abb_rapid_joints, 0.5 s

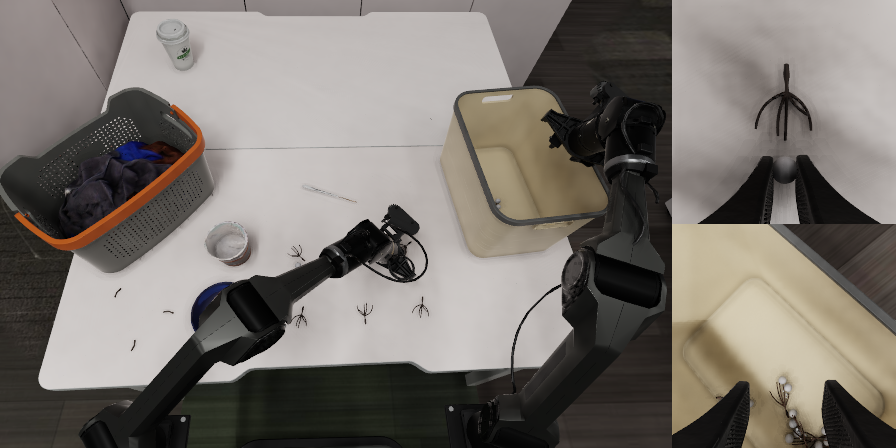R joints -21 119 -119 -2 65 21, 494 -500 256, 46 -18 -87, -64 -75 -18, 39. L joints -52 150 -125 -1 43 0, 373 -174 27, 28 -36 -89, -78 -62 0, 13. Camera -2 -2 866, 48 -5 -88, -3 -100 3
T_ROB_R: MoveAbsJ [-21.4,118.9,-118.9,-1.8,64.6,21.2], vmax, fine, tool0;
T_ROB_R: g_MoveTo 39.0;
T_ROB_L: MoveAbsJ [-51.6,150.2,-124.6,-0.9,42.7,0.3], vmax, fine, tool0;
T_ROB_L: g_MoveTo 12.6;

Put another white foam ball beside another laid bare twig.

T_ROB_R: g_MoveTo 40.1;
T_ROB_L: MoveAbsJ [-51.6,152.9,-127.2,-0.9,42.9,0.6], vmax, fine, tool0;
T_ROB_L: g_MoveTo 9.3;
